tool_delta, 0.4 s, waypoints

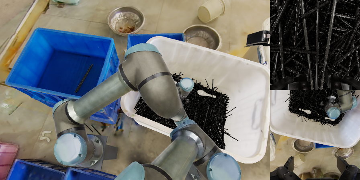R 364 430 315, 4 88 48, -99 -1 11, 87. L 223 1115 352, -1 100 0, -93 -1 37, 35. Camera 1463, -6 93 37, 100 7 0

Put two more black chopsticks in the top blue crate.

L500501497500500500465
